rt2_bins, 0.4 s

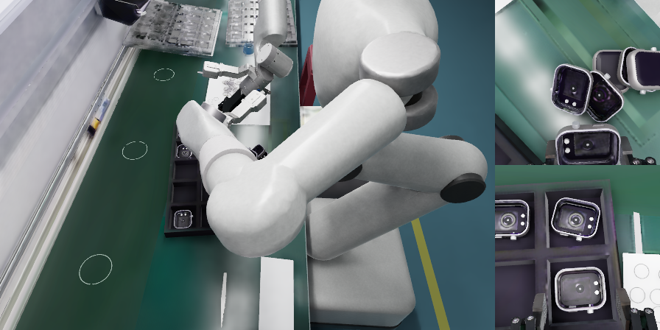R 349 -114 66, 63 9 -77, 15 -99 0, 60. L 254 33 71, -30 -44 -85, -82 57 0, 52. Camera 199 689 818, 5 -64 -77, -100 -8 0

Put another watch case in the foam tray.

0 128 128 128 128 128 128 37 131 131 137 133 123 119 118
